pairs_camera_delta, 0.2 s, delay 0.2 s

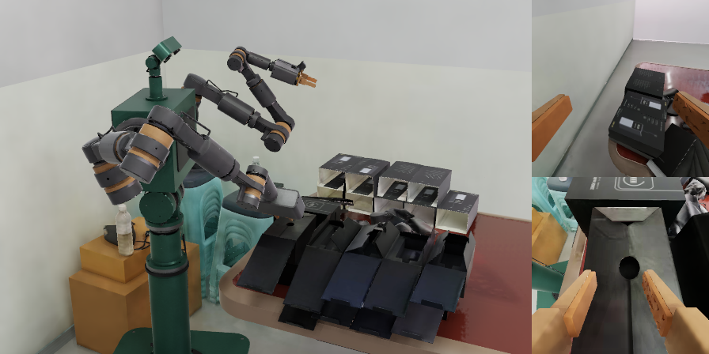R 49 107 1674, 25 42 87, 93 15 -34, 32. L 167 -338 2189, 93 37 2, -12 35 -93, 72. Camera 855, 0 -94 -34

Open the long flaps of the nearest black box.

R: position x=+8 y=+2 z=-2 rotation rx=+0.0 ry=+0.1 rz=+0.1 grip=-20 | L: position x=+0 y=-1 z=-2 rotation rx=+0.1 ry=+0.1 rz=+0.0 grip=-1
